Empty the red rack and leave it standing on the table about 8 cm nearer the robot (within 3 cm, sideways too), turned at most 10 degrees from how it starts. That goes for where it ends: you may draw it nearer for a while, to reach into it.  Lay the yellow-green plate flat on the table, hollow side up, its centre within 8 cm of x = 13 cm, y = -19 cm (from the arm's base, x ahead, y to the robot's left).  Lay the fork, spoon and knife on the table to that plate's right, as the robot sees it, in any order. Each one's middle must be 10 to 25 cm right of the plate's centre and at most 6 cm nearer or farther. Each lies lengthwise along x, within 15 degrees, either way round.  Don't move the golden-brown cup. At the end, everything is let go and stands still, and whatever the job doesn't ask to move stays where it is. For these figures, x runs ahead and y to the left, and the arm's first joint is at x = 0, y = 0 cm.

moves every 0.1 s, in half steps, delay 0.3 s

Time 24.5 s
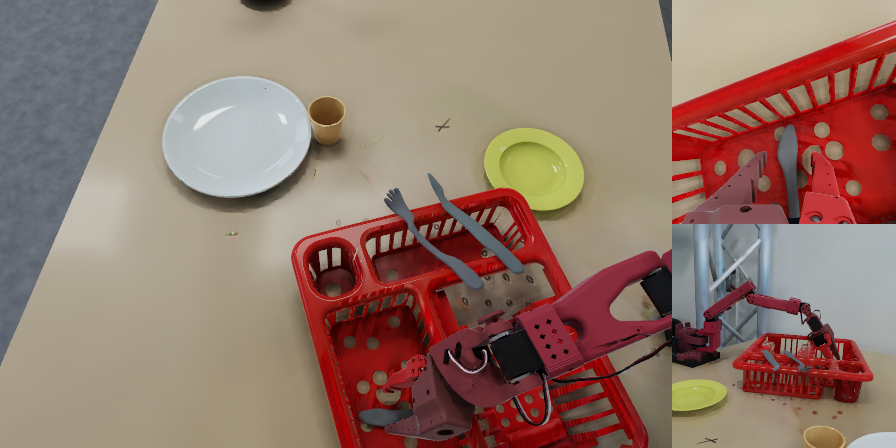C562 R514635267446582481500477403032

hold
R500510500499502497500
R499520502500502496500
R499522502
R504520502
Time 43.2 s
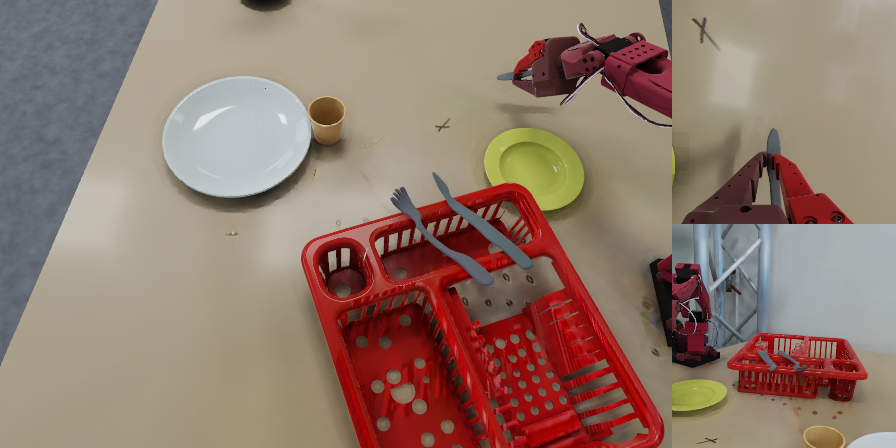C562 R562628377473577558511562422003

R513518524498504499498
R512518521498506499498
R508512515
R505512507
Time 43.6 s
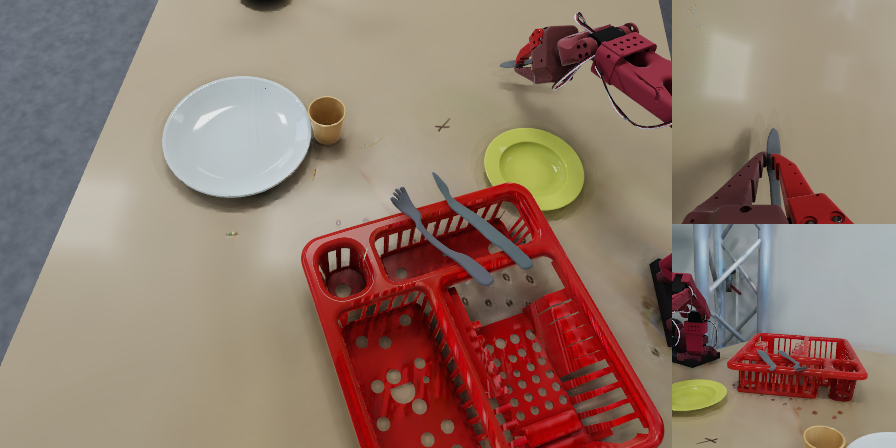C562 R565631384476577560508563422003

R505516503
R504516502
R504514502
R503512504498500499498
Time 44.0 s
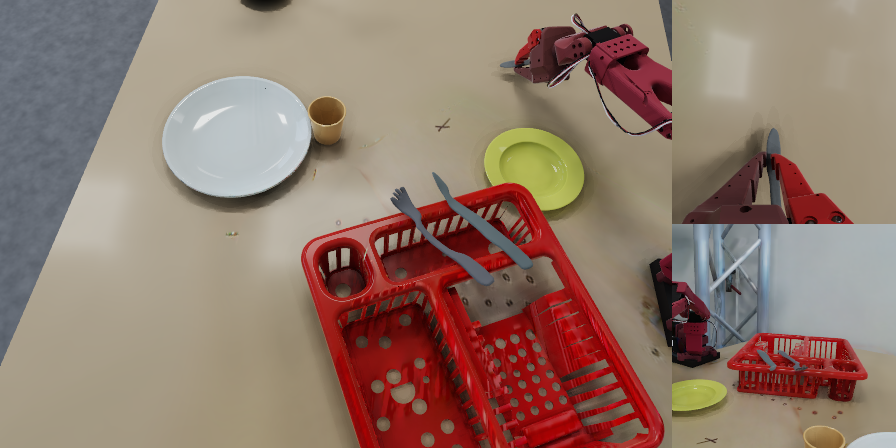C562 R566634386478577559507562422003

R503512504
R504508502
R503504499
R503504499
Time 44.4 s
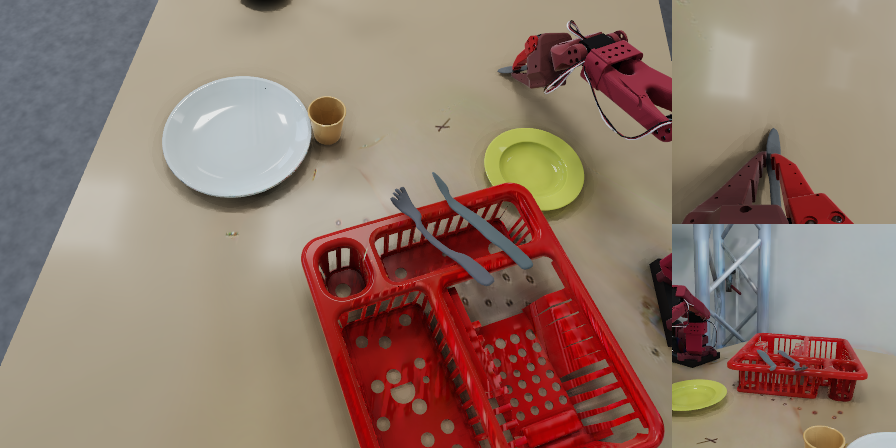C562 R566637387478578559507562422003

R504504500
R504504500
R504504500
R503504499
R503502499
hold
R503502499500500500514
R498502499500500500513
R498500499500500500510
hold
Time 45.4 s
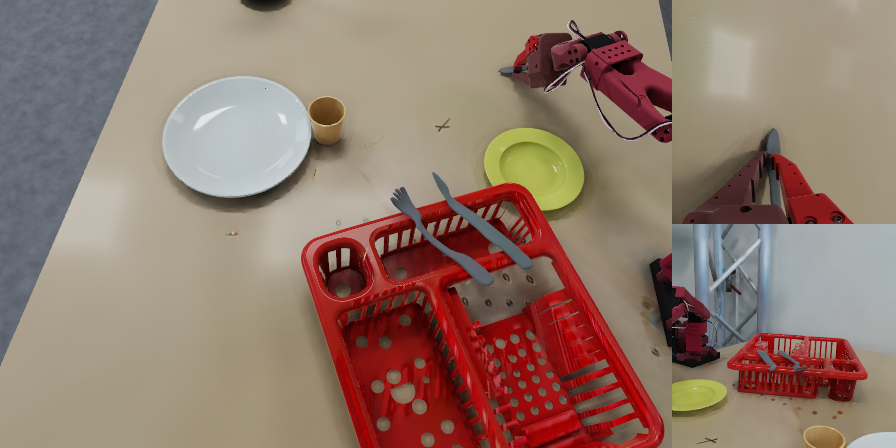C562 R567637387478578559507562421003

hold
hold
hold
R502484496
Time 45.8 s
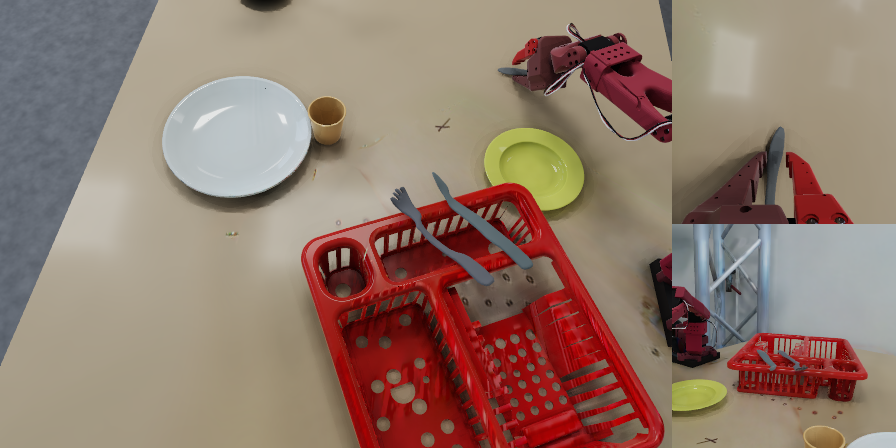C562 R567638386478578558507561421014

R503470493
R501456479498504504500
R499450466495506506500
R489464448486512511500
R477480436479516516500
R473492427473516514506
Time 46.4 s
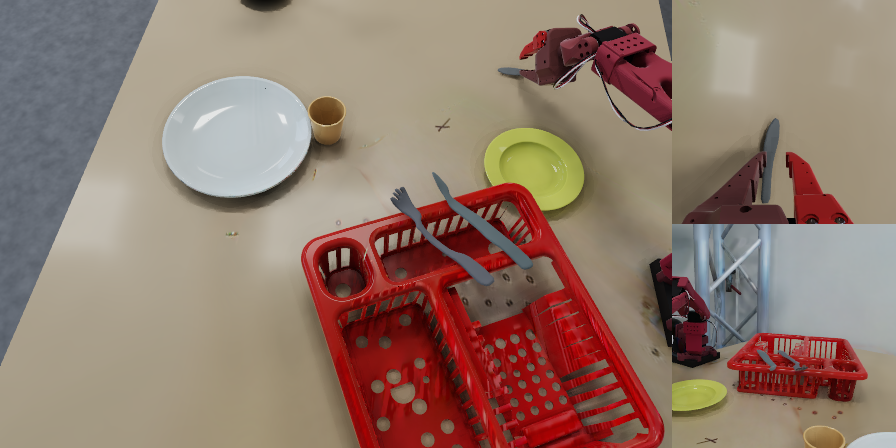C562 R568632384479579558506560420014

R474490430475516515506
R474492430476518513507
R474492430474518512500
R476490431473518509505
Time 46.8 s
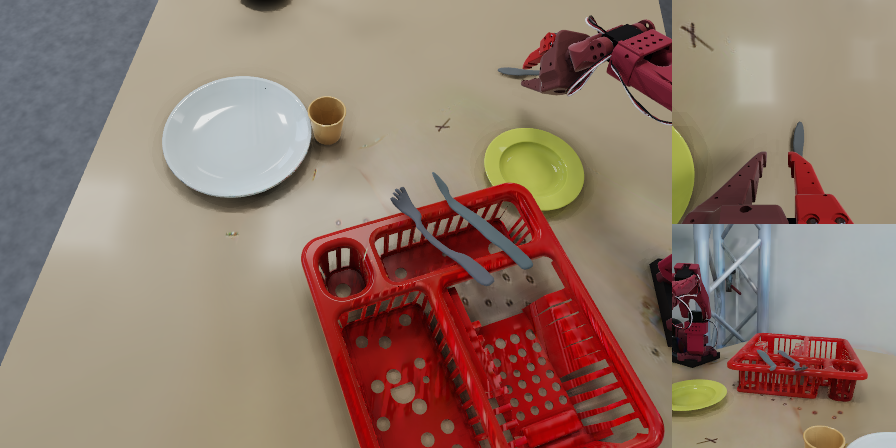C562 R564627372477584549490548413017

R476490431475518510500
R476492429476520508500
R476492429475520506500
R476490431474520503500
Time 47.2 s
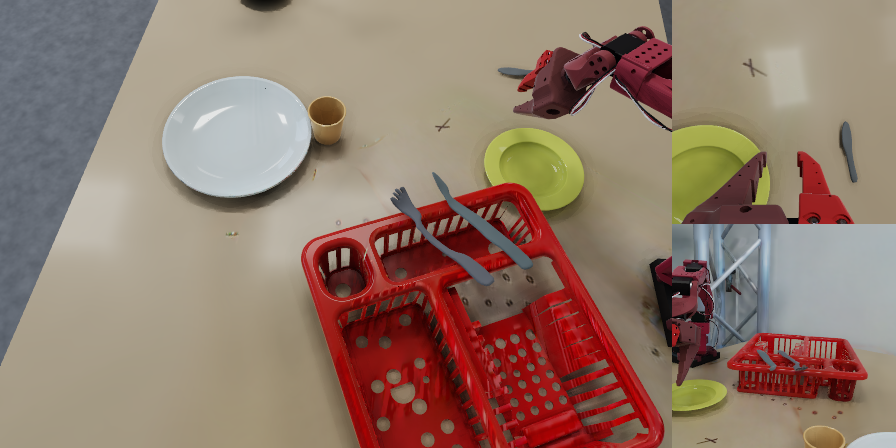C562 R559625358475589538473531409023

R476490431475520501500
R476488431478522500505
R475486432479522501505
R474486434480522499500
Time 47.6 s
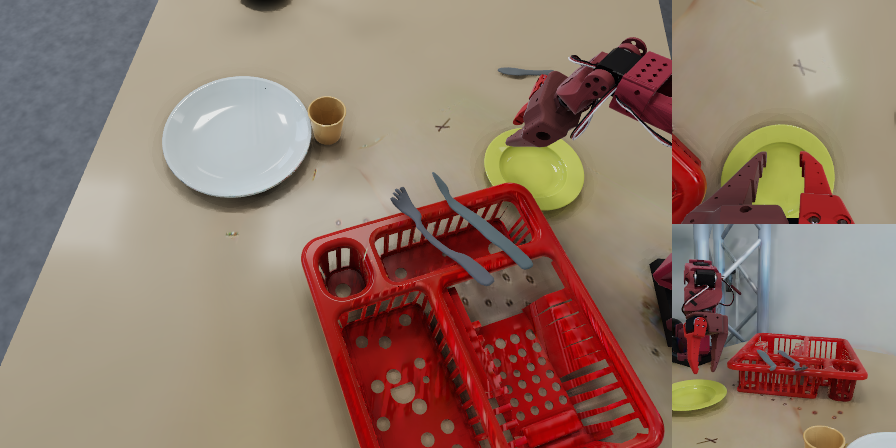C562 R555623344478595524458513410024

R475486432481522498500
R477488438484520497500
R480490448487518496500
R484494459490516493500
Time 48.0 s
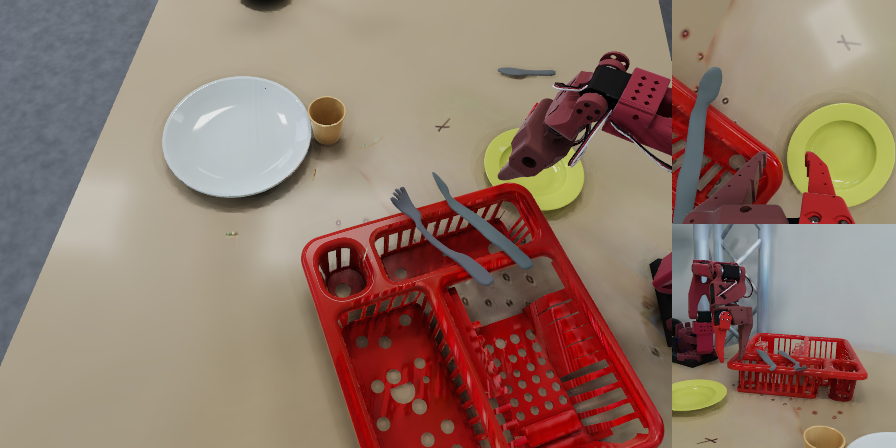C562 R550621330482597513442500418028

R490496475495508497500
R492498480496506498500
R493496477495508496500
R492496476495508496500
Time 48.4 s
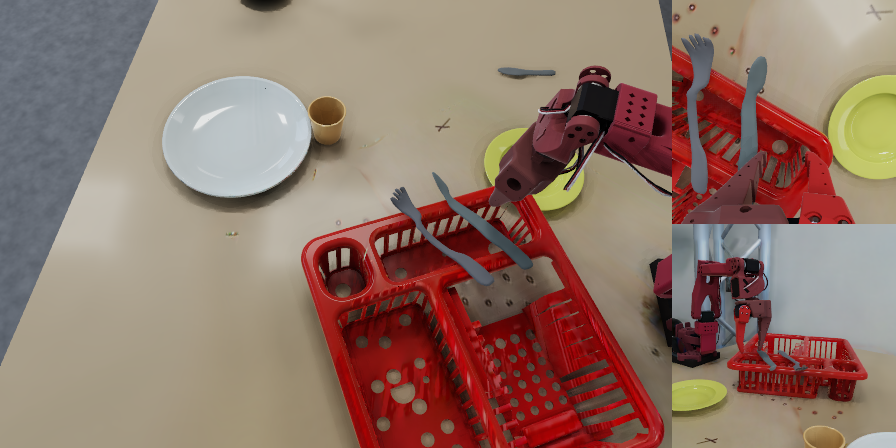C562 R547619321486599507433496426028

R493498481497506496500
R494500484497506496500
R494498484497506496500
R495498482497506496500
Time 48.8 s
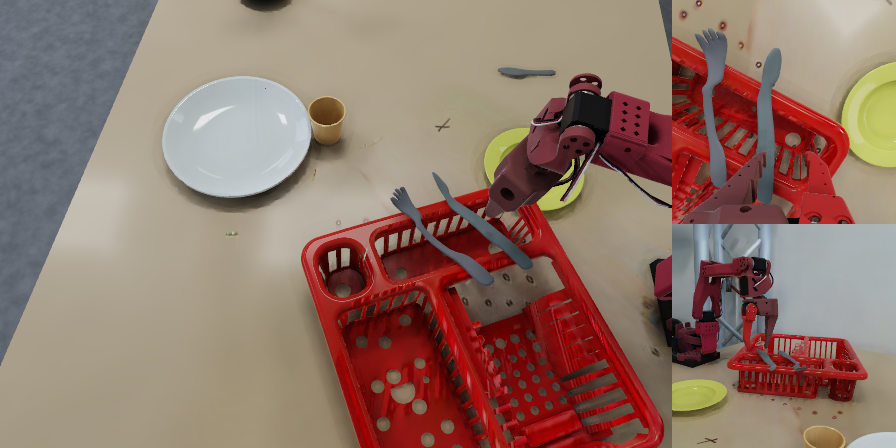C562 R545618317488599506429496430028

R494498484498506499500
R498498490
R500500496
hold
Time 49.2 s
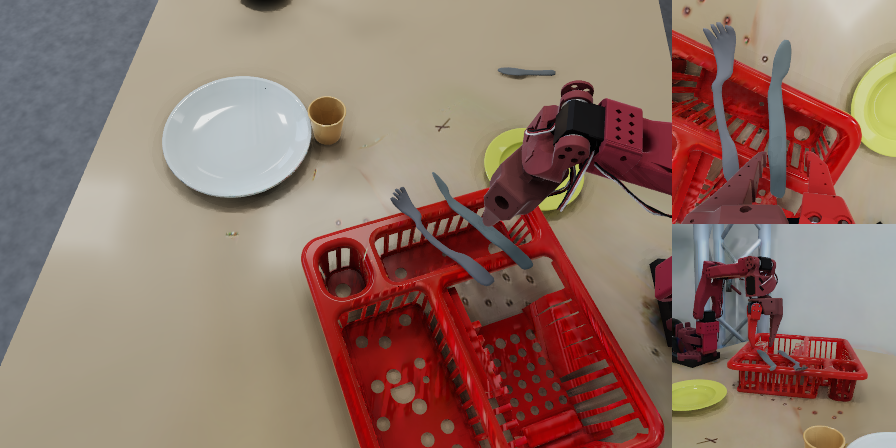C562 R544618314490599504426496433028

hold
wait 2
R498512495497500492500
R496526494496498485500
R497530496496498485500
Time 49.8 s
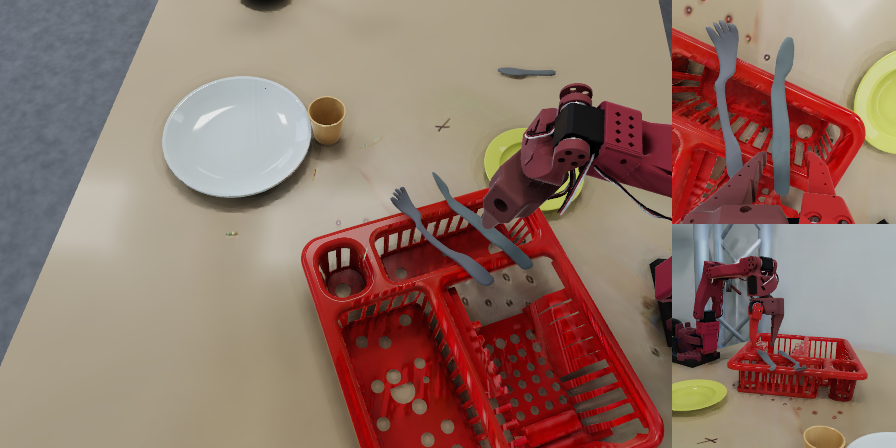C562 R544618313490599504426496433028

R499526497498498490500
R501524498497500492500
R501524498497500492500
R498516499499500497471
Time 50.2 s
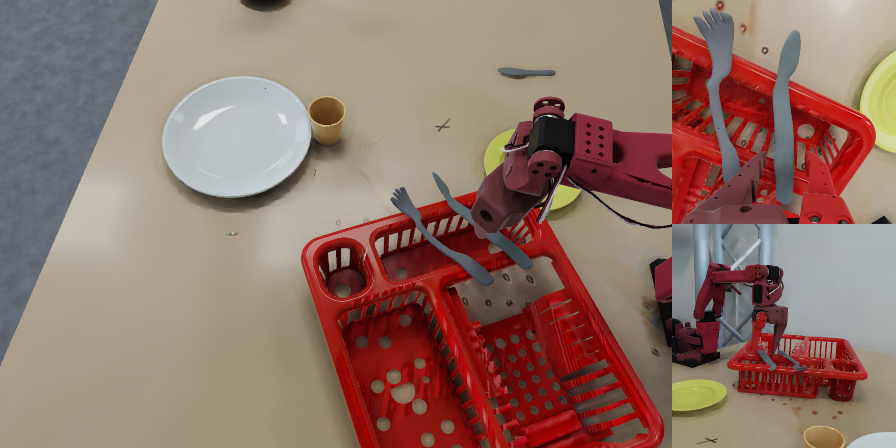C562 R544622313499600502426500433028

R498506499500500500471
R500502500500500500482
R500502500500500500486
R500502500500500500486
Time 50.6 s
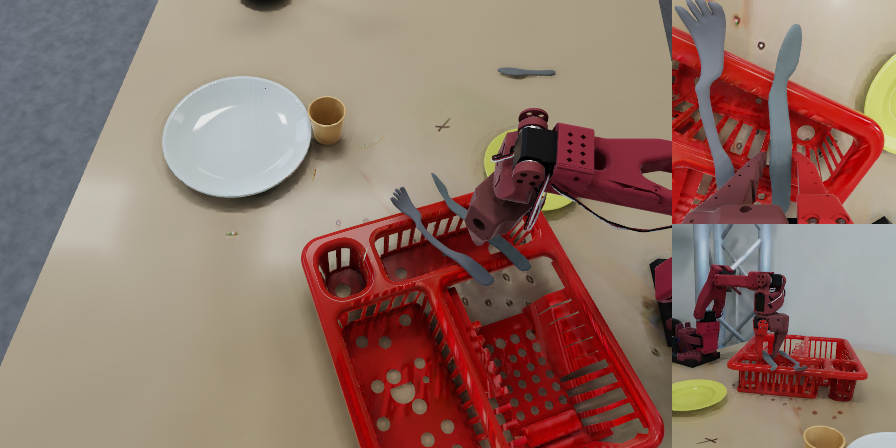C562 R544625312503600501426503432017

R500502500500500500486
R500490500501500503490
R500480500502500505490
R500462500504500515490
R497444501507500523490
R500464500504500515490
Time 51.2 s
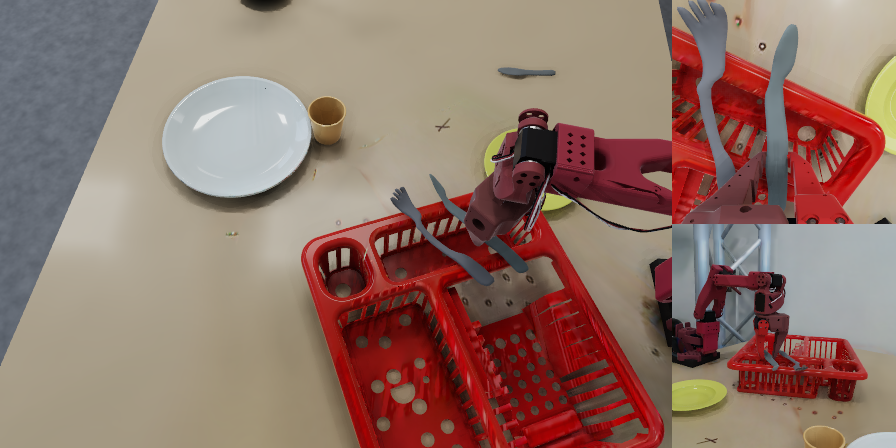C562 R544625312502600501426502432015

R502488501
hold
hold
R515502525504492502490
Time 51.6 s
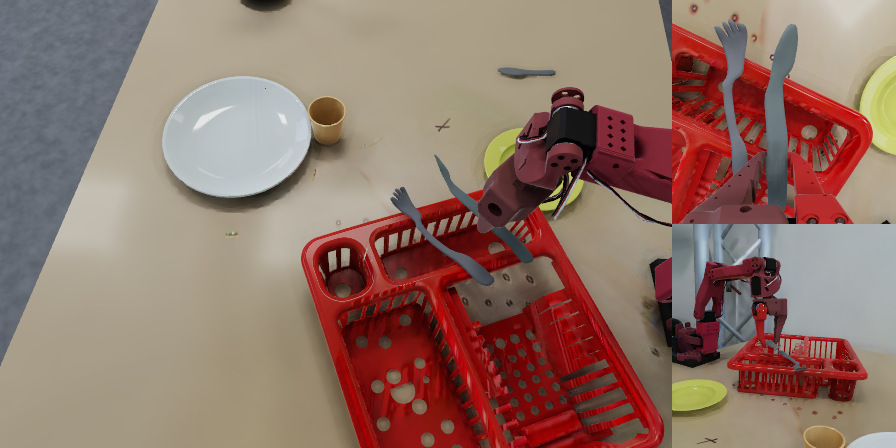C562 R543618312491600504427496432015

R527504551507484503490
R531506564509484504490
R531506564509484504490
R531506564512482503490
R531506564512484503490
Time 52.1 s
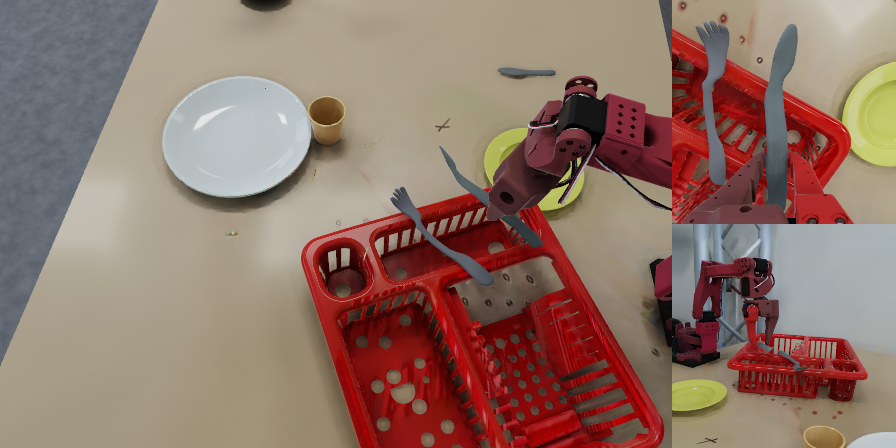C562 R546619318490599505432497426015

R531510564513484502490
R531512564513484500490
R531516561513486500490
R532520562512486497490
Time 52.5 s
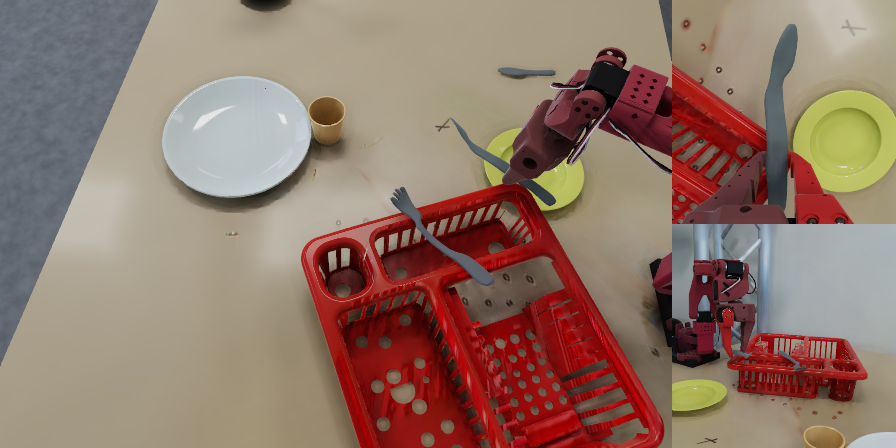C562 R552621331487599511443501418015

R533520560512486494490
R533522560512486494490
R532520562513484495490
R532520562513484495490
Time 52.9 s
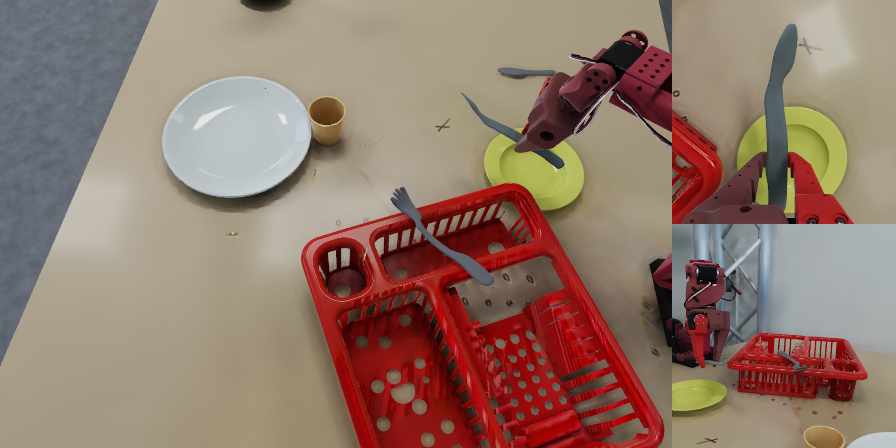C562 R558623343484597519454510412015

R530518563513486495490
R531516564514486494490
R531516564514486494490
R531516566514486494490
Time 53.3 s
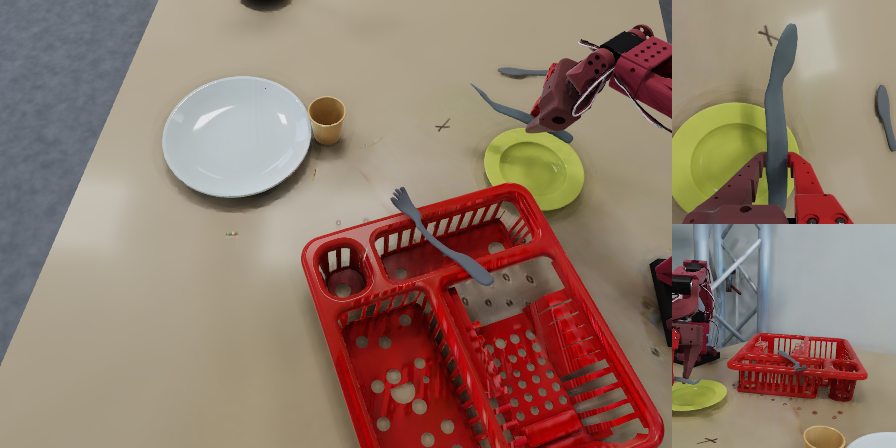C562 R565628355486596524465518408015

R529516560512486493490
R525514550510490494490
R522510542509492495490
R513506524506494496490
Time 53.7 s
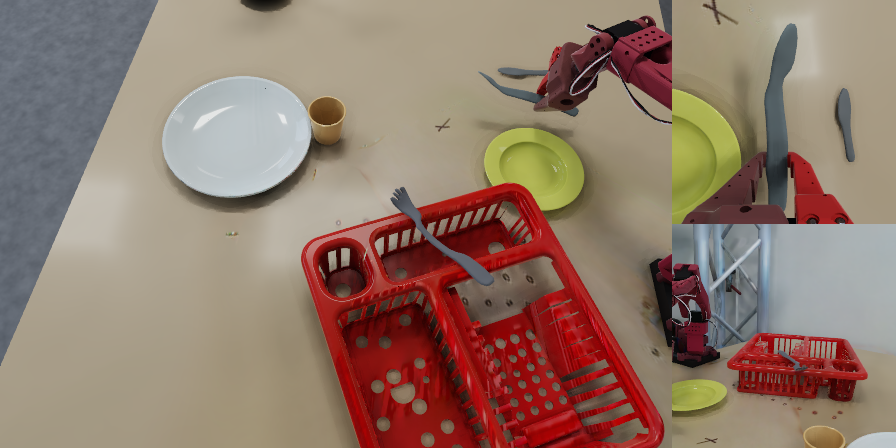C562 R570632367488594531477527407015

R511508519504496497490
R511510519504496497490
R514510518502496496490
R510508516
